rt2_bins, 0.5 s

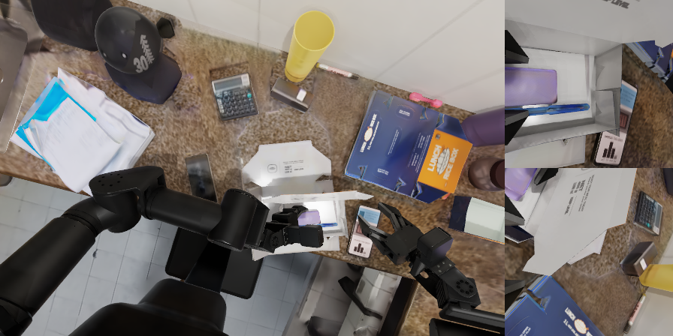R 322 -383 152, 46 51 -73, 73 -68 -2, 56. L 242 -249 48, 26 -64 -72, -92 -40 2, 48. Camera 337 -51 724, 1 0 -100, 29 -96 0

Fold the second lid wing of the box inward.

0 128 128 128 128 128 128 123 124 134 156 128 128 128 145
